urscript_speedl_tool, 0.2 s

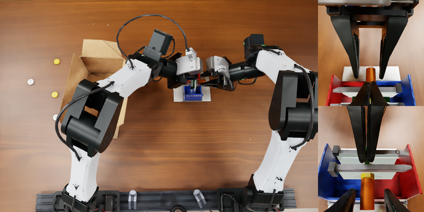R 159 846 361, -82 57 1, 0 -1 100, 31. L 119 814 358, 82 57 1, 1 0 -100, 4. Camera 908, 0 95 30, 100 0 0

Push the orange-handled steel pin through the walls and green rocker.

speedl(in_tool([0.000, 0.002, 0.003, 0.00, 0.00, 0.00]), a=5) # right
rq_move(166) # right
speedl(in_tool([0.000, 0.000, 0.000, 0.00, 0.00, 0.00]), a=5) # left
rq_move(255) # left
